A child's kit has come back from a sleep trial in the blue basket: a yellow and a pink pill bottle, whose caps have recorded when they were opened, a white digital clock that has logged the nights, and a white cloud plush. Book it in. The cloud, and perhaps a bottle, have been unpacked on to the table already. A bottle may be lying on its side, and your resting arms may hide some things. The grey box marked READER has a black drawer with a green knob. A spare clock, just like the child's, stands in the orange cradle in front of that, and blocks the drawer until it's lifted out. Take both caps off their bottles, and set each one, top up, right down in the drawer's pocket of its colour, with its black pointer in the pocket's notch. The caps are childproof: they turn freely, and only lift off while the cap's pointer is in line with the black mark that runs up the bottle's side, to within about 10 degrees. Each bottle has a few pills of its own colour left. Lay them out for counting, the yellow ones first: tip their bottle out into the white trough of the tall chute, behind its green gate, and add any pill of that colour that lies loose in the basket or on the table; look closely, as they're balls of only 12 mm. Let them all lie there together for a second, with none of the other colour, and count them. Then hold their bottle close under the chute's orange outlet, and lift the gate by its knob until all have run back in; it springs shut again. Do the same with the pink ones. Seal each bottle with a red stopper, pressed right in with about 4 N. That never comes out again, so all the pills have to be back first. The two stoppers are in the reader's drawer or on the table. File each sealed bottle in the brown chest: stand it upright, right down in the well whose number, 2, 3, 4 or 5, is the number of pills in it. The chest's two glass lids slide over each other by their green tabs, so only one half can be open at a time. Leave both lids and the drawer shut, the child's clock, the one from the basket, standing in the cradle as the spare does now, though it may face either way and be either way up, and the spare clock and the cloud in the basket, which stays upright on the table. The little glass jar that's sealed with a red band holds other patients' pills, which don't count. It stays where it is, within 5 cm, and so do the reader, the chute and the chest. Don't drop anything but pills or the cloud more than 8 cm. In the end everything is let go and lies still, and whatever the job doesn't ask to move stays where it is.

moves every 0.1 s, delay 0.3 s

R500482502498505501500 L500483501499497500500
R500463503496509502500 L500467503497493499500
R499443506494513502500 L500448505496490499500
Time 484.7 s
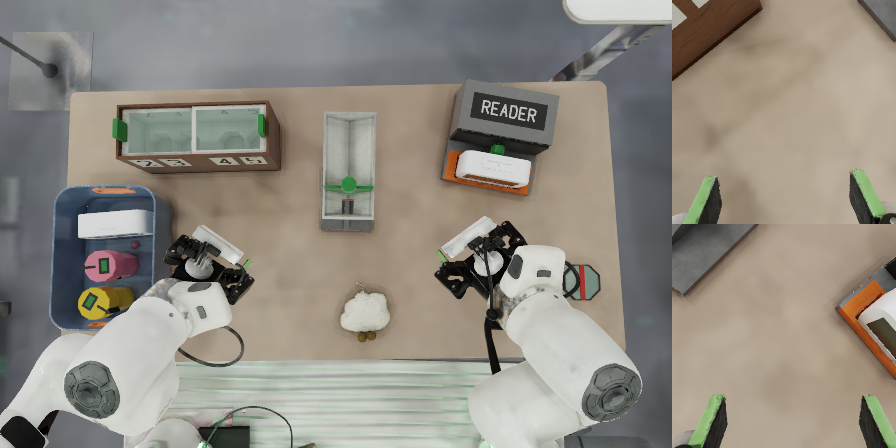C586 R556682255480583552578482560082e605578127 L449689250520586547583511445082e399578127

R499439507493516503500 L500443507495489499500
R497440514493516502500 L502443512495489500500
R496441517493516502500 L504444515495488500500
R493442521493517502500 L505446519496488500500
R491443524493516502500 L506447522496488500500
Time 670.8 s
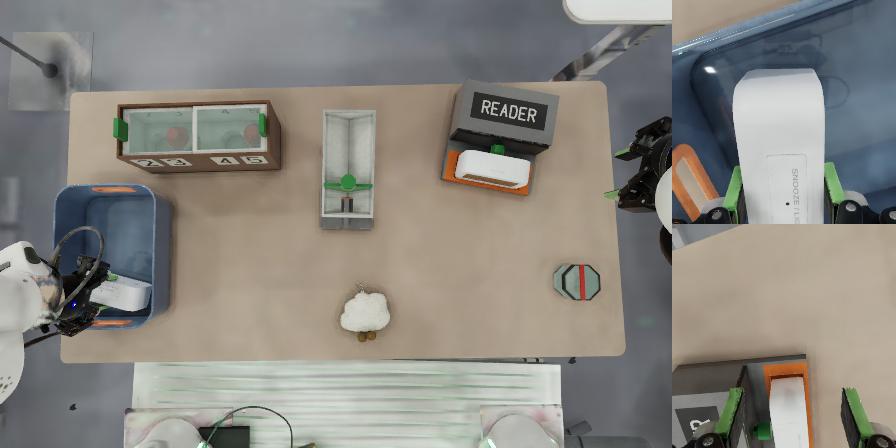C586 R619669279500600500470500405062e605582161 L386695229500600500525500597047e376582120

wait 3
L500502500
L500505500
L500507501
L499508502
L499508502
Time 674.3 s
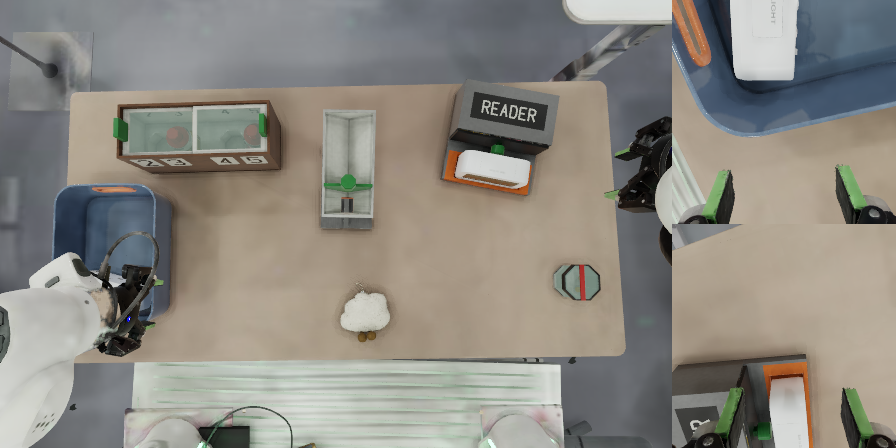C586 R619669279500600500470500405062e605582161 L420681225500600500516500599067e380582117

L565501492500494500505
L566502492500495500505
L566502493500495500506
L565502493500495500500
L565501493500495500500
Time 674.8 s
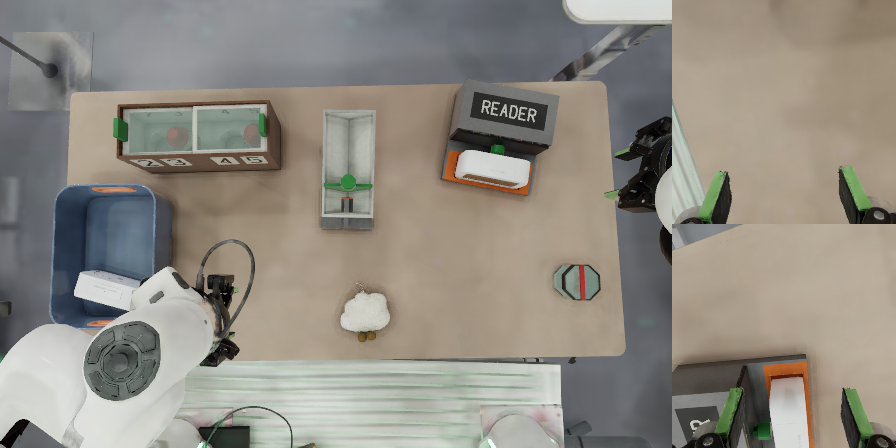C586 R619669279500600500470500405062e605582161 L455683220500600500507500600072e391579126

L566502492500494500500
L566502493500494501505
L566502493500495501505
L548512495499496500500
L530524497
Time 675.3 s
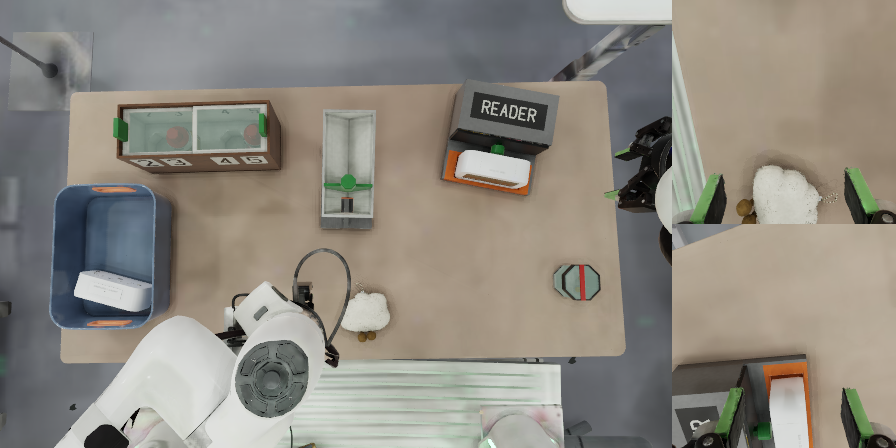C586 R619669279500600500470500405062e605582161 L490685216500600500497500600077e407578138

L510518501
L504503500
L500493499
L499496499
hold
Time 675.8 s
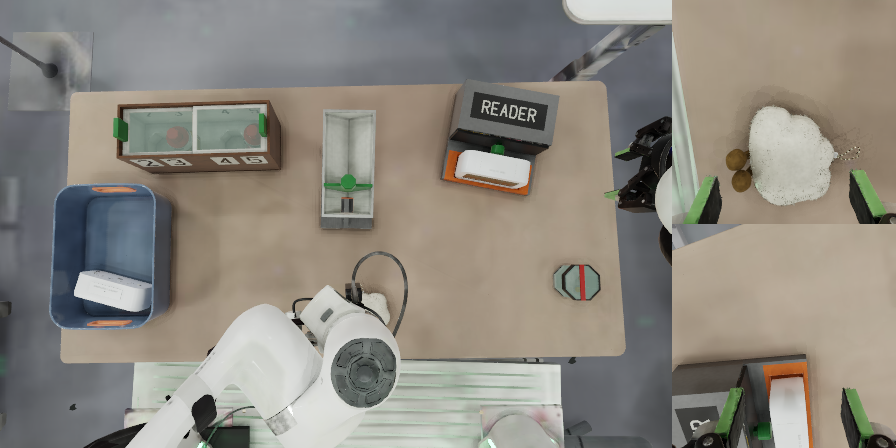C586 R619669279500600500470500405062e605582161 L508693215500600500493500600081e420582147

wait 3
L498510500
L495520501
L496527502
L498526502
L500522501
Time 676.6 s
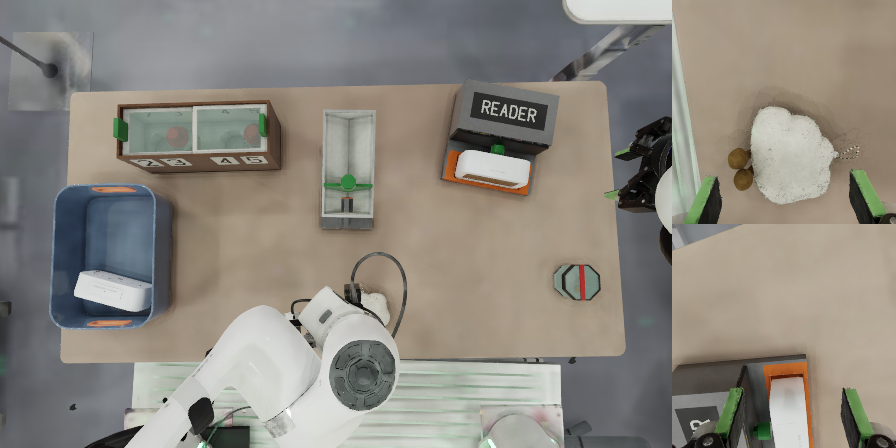C586 R619669279500600500470500405062e605582161 L507694214500600499493501600081e420582147

L500520501
L500515501
L499507501
L499506501
L499508501
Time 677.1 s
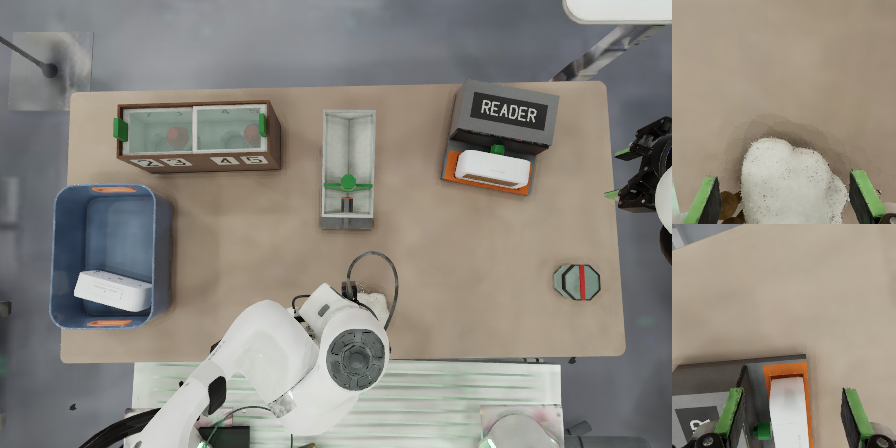C586 R619669279500600500470500405062e605582161 L507706215500600499493501600081e423583150

L500510501
L500508502
L500506501
L499507501
L499507501
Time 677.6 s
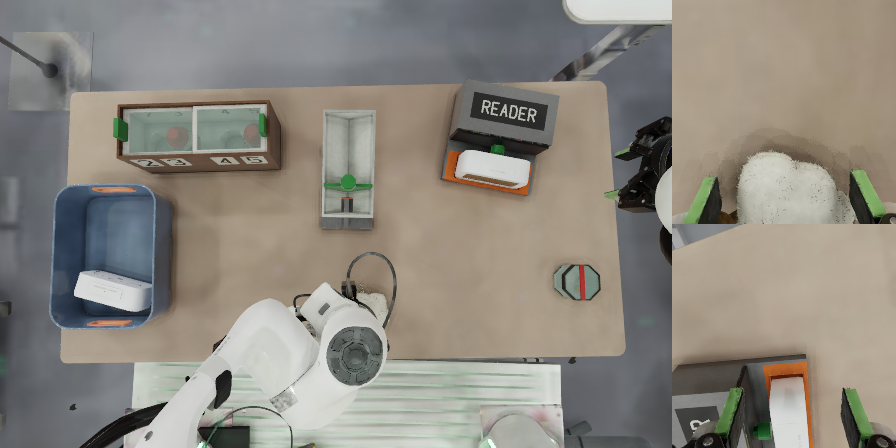C586 R619669279500600500470500405062e605582161 L507710214500600499493501600081e425584152

L500504501501499500460
L500501501501499500460
L499500501501500501460
L499501501500501501460
L499501501500500500460
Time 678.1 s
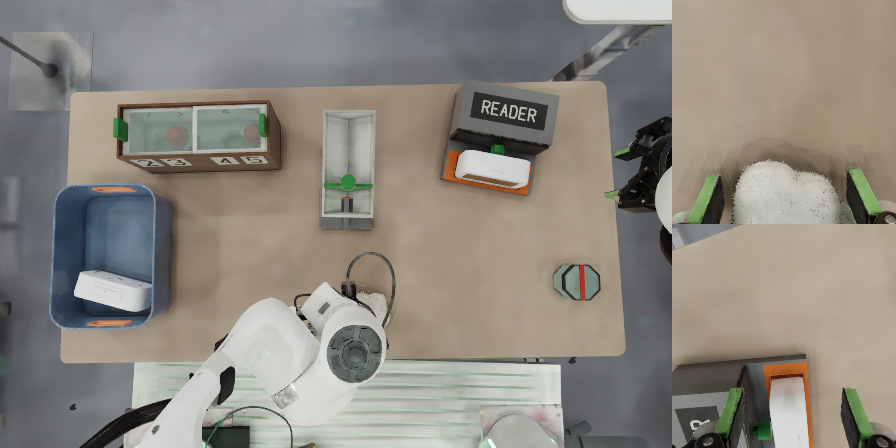C586 R619669279500600500470500405062e605582161 L507712215500600500492500600074e426585153

L500501501500500500460
L500500500500500500460
L500500499500500500460
hold
hold
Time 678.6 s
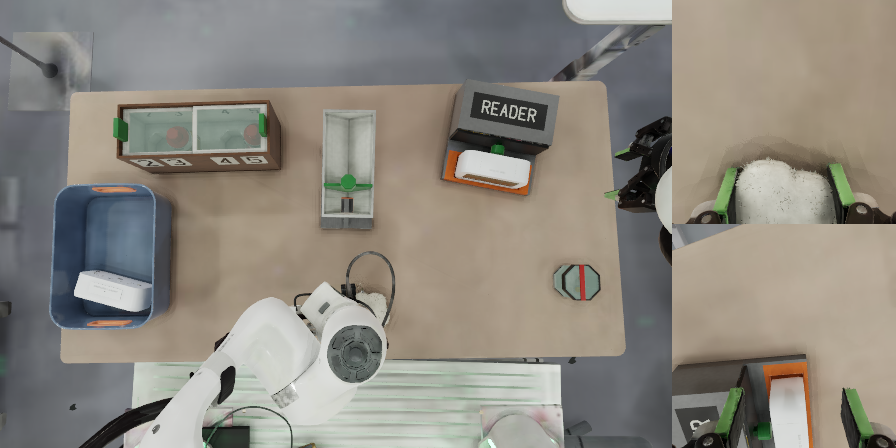C586 R619669279500600500470500405062e605582161 L507713215500600500492500600056e425585152

L493483502
L487467505
L465460512
L448468517499501500490
L439476520
L442475519500502500490
L443474518
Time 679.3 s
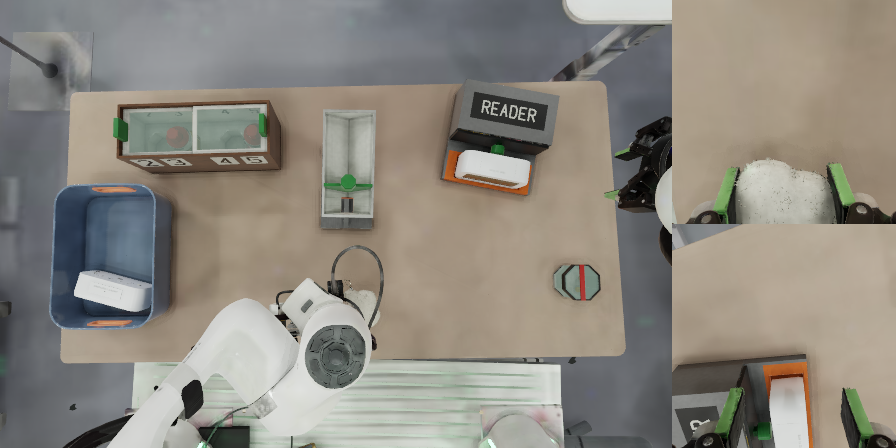C586 R619669279500600500470500405062e605582161 L497700219499600500492500600056e417581147

L441476520
L441476520500501500490
L442475519
L442475519500502500490
L441475520
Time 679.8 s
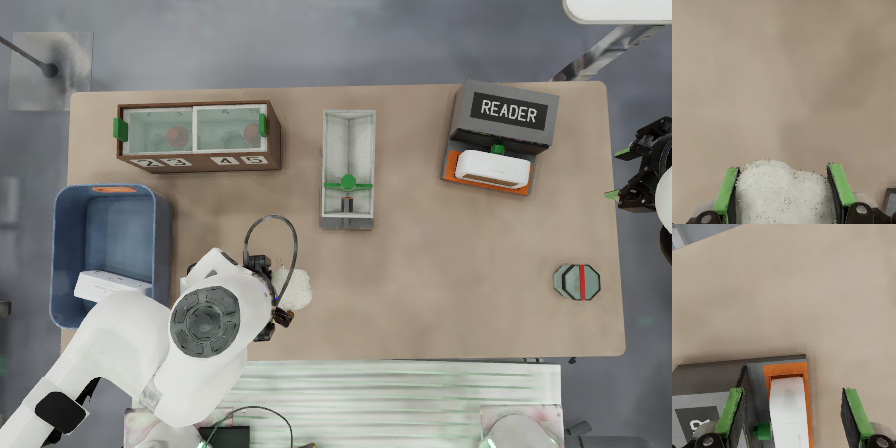C586 R619669279500600500470500405062e605582161 L465687230500600500494500600056e403578137

L442475521
L443475520
L443475520500502500490
L442474520
L441480521
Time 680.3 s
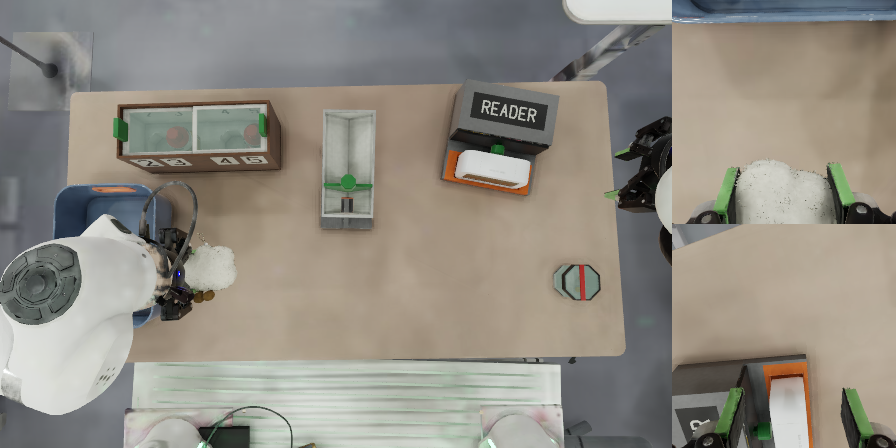C586 R619669279500600500470500405062e605582161 L433674240500600500495500600056e394578131

L440486522499501500490
L443508522499502500490
L447524521
L461546517
L470555514501502500490
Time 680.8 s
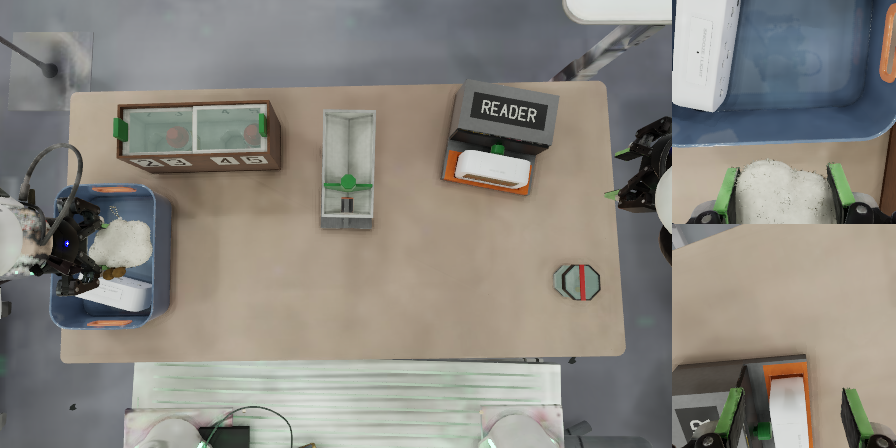C586 R619669279500600500470500405062e605582161 L401665251500600500497500600056e393578133

L484554508
L491548505
L498541503
L500540502
L501522502
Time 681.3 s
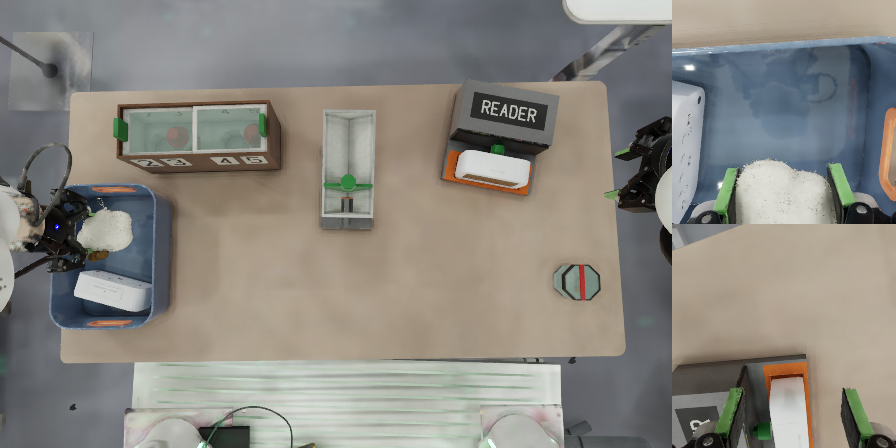C586 R619669279500600500470500405062e605582161 L383690257499600500499500600056e396579147

L500505501
L500495501
L500498499
hold
hold
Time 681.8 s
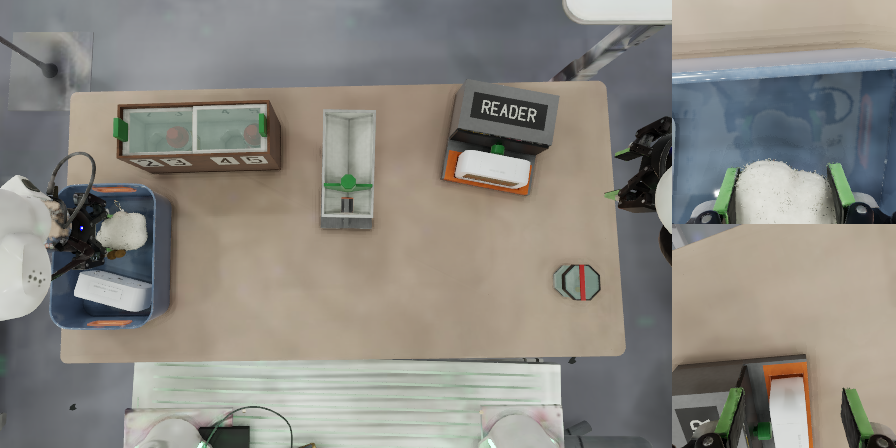C586 R619669279500600500470500405062e605582161 L383702258500600500499500600056e398581154

hold
L500505500
L500510500
L500512501
L501507501
L501504501
L500505500
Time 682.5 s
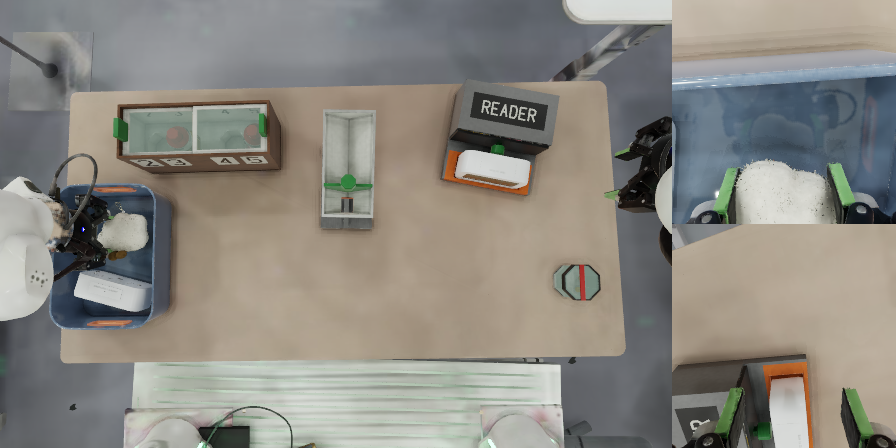C586 R619669279500600500470500405062e605582161 L383704258499600500500500600056e398581154

L500508500
L501508501
L501506501
L500503501
hold
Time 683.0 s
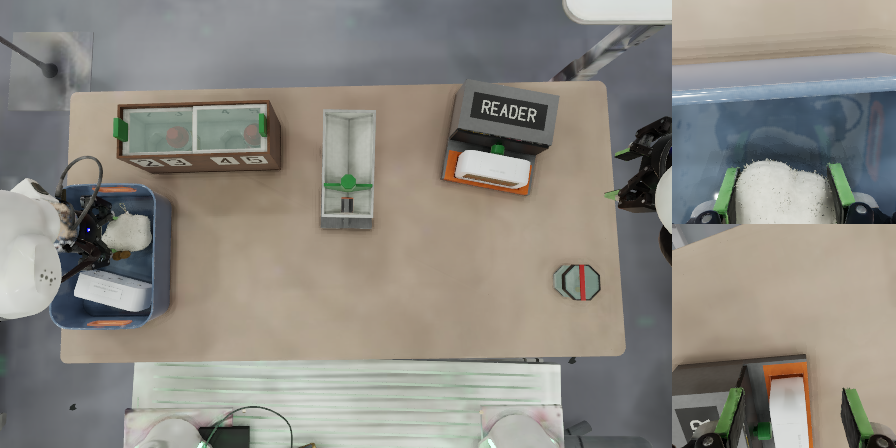C586 R619669279500600500470500405062e605582161 L383708258499600500500500600056e399582156

hold
hold
hold
L501500500500500500523
L500500500500500500523
L500500500500500500523
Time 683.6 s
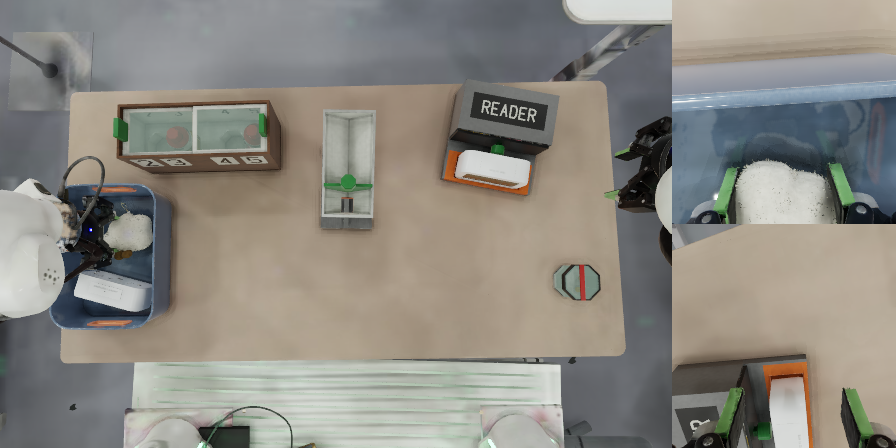C586 R619669279500600500470500405062e605582161 L383709258500600500500500600056e400582157

L500499500500500500517
L501484500500500500509
L500468500
L499454498
L499454497
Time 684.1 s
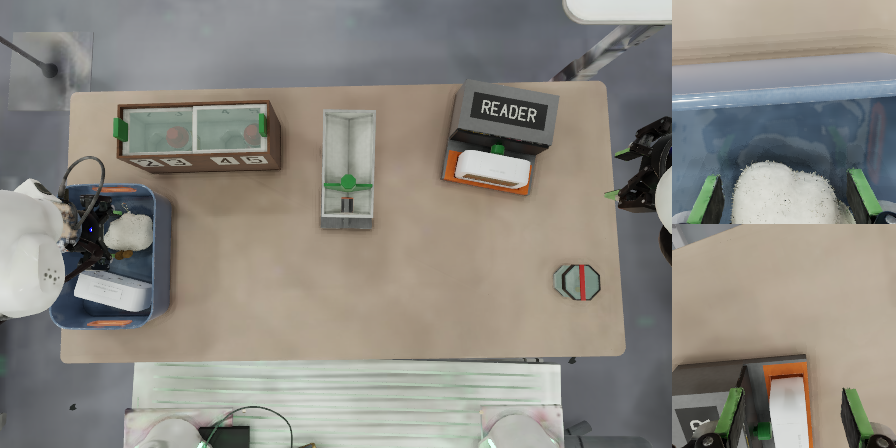C586 R619669279500600500470500405062e605582161 L383708258500600500500500600079e399582156

L499452498
L500447499
L499450498
L499459498
L499481499
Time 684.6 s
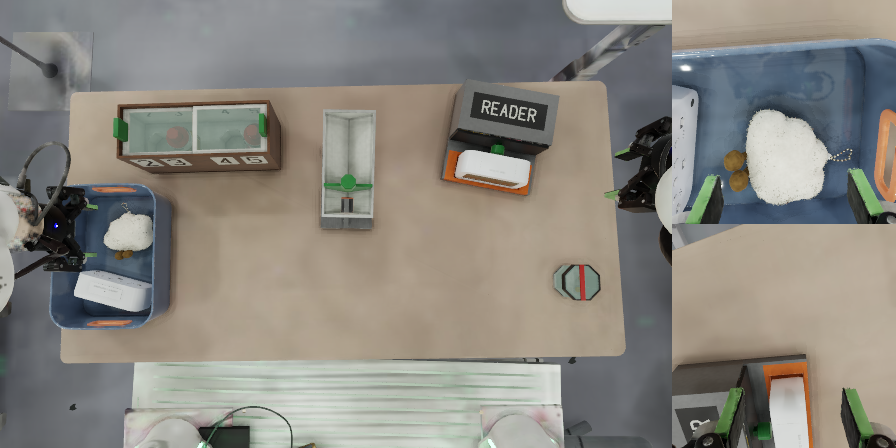C586 R619669279500600500470500405062e605582161 L383685258500600501500499600079e396579146

L499495499
L499503498
hold
hold
hold
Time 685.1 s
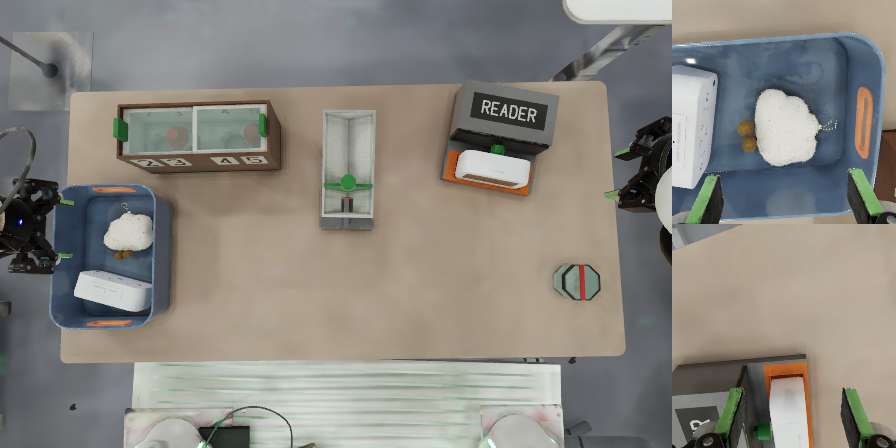C586 R619669279500600500470500405062e605582161 L383671258500600500500500600079e394579141

hold
hold
hold
hold
hold
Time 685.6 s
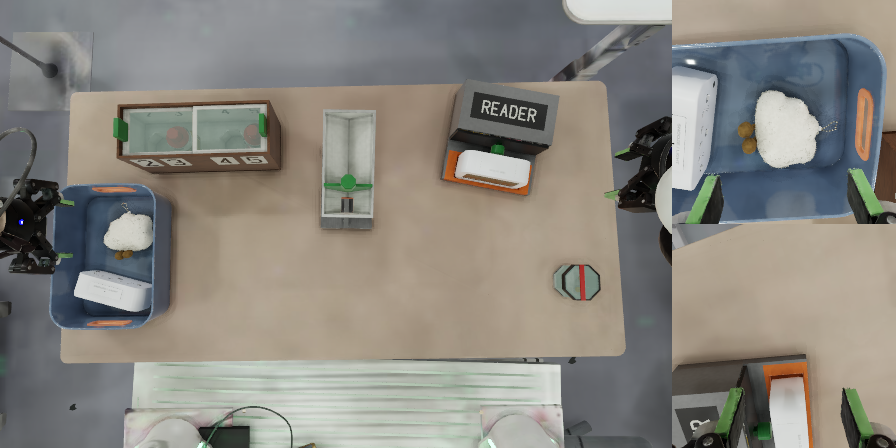C586 R619669279500600500470500405062e605582161 L383671258500600500500500600079e394579141

hold
hold
hold
hold
hold
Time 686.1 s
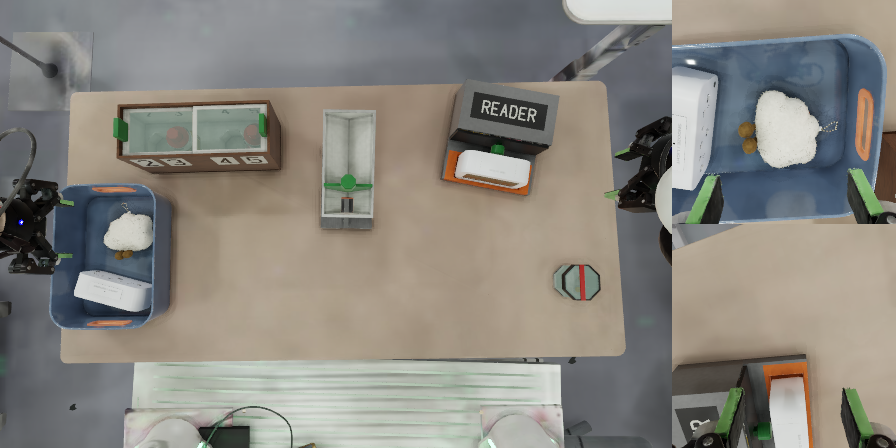C586 R619669279500600500470500405062e605582161 L383671258500600500500500600079e394579141

done
